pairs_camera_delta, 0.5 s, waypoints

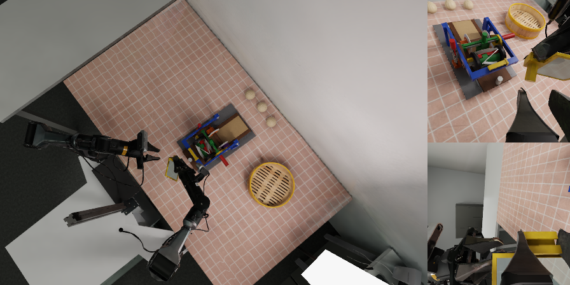R -150 76 1169, -48 -75 45, 30 35 89, 40. L -237 50 1146, 78 19 59, 7 92 -38, 29. Camera 1400, 0 -14 -99

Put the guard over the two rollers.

R: position x=-20 y=+7 z=-13 rotation rx=+1.3 ry=-4.4 rz=-3.2 grip=-40 | L: position x=-7 y=+17 z=-3 rotation rx=+4.4 ry=+4.2 rz=+5.1 grip=+1
